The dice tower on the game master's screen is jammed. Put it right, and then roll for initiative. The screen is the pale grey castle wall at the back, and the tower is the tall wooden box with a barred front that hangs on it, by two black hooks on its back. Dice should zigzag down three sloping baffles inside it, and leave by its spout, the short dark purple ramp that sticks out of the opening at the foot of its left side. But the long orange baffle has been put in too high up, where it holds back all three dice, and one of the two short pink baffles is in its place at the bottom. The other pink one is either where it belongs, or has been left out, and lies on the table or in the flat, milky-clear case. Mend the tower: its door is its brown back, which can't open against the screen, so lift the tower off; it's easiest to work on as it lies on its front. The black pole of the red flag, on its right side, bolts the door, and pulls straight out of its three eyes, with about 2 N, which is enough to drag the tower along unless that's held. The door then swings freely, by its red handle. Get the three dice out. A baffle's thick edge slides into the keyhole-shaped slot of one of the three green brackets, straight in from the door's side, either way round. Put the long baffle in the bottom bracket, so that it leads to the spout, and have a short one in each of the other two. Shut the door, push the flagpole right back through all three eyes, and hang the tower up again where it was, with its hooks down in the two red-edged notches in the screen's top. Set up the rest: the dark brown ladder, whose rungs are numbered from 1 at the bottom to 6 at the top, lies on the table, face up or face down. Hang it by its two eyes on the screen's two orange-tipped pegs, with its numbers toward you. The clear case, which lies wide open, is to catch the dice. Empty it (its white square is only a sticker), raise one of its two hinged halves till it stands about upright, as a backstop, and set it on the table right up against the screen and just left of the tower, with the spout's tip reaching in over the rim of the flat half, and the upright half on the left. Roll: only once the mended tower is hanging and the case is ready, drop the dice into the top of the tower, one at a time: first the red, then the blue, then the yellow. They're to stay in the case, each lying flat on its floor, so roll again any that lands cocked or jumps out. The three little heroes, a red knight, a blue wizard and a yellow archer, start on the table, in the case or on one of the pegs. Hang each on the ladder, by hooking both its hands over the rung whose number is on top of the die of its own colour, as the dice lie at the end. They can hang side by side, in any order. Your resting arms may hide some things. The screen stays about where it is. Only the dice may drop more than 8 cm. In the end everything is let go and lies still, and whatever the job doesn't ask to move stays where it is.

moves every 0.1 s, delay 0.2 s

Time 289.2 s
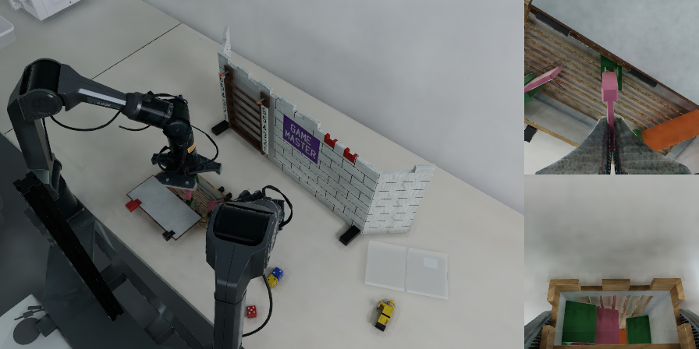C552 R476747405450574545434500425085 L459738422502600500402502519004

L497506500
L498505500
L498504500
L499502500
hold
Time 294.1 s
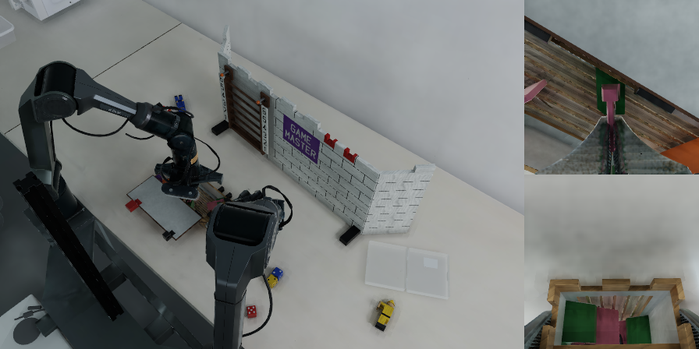C552 R476747405450574545434500425085 L458748422500600500402500519004

L500503500
L500503500
L500502500
L500502500
L500502500
L500502500
L500502500
L500502500
L500502500
L500502500500500500514
L500502500500500500513
L500502500500500500509
L496499500
L496498500
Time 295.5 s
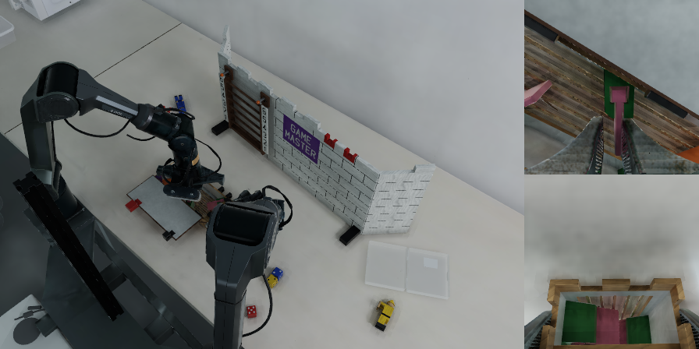C552 R476747405450574545434500425085 L460749422502600500402502518014

L496498500
L496484500
L496471500
L493463495502490500517
L491461490504478499517
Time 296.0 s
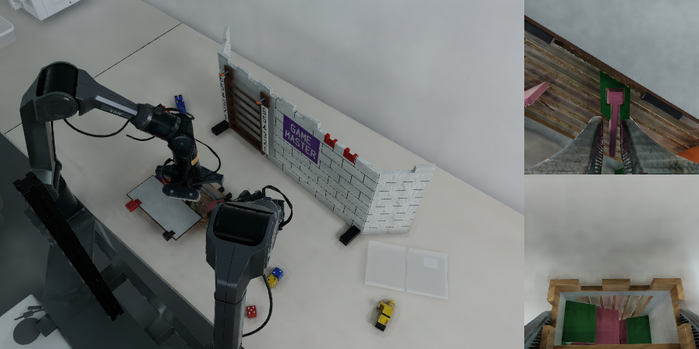C552 R476747405450574545434500425085 L458746422500600499402500518014

L484469484506462497509
L478477481507452496500
L473485482506445494500
L471488483506443492500
